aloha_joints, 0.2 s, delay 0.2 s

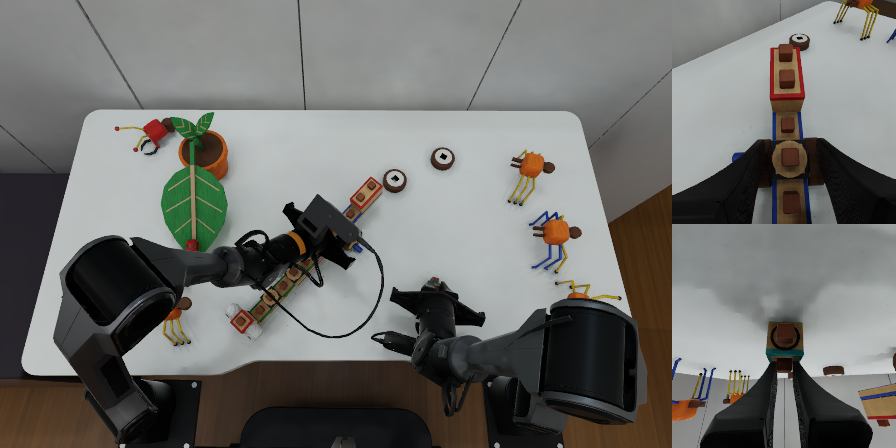R joints 70 99 -17 -78 47 -18, 193 -202 50, 66 -22 -71, 30 95 -1, 13. L joints -44 114 -43 1 -29 1, 319 -20 78, 56 -57 -60, -71 -70 1, 45. Camera -1 -1 854, 38 -1 -93, -2 -100 1
[-0.760, 1.992, -0.757, 0.016, -0.505, 0.011, 0.46, 1.224, 1.727, -0.293, -1.358, 0.822, -0.309, 0.13]

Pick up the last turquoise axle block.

[-0.739, 1.765, -0.673, -0.034, -0.328, -0.013, 0.62, 1.208, 1.520, -0.343, -1.175, 0.839, -0.564, 0.00]
